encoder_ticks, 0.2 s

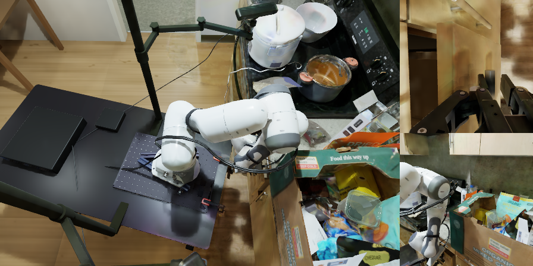R joints 12 59 13 -130 -135 139 53, 349 151 242, 43 -18 -89, -90 -20 -39, 23. Camera 161 -354 1513, -12 47 -88, 97 24 0
2183,2719,2191,572,516,3633,2649,23

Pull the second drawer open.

2185,2723,2183,576,511,3630,2642,22
